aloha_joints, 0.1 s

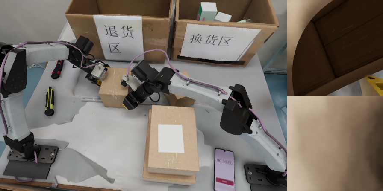R joints 61 150 136 -43 -22 8, 250 98 63, -7 63 -77, 85 -37 -39, 57. L joints -20 121 85 -40 40 95, 374 231 50, -6 -67 -74, -88 39 -28, 56. Camera -115 -19 739, 51 7 -86, 9 -100 -3
[-0.351, 2.117, 1.481, -0.702, 0.706, 1.661, 0.59, 1.065, 2.612, 2.374, -0.742, -0.381, 0.143, 0.60]

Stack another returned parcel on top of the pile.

[-0.393, 2.098, 1.529, -0.805, 0.794, 1.678, 0.59, 1.042, 2.597, 2.416, -0.671, -0.325, 0.185, 0.59]
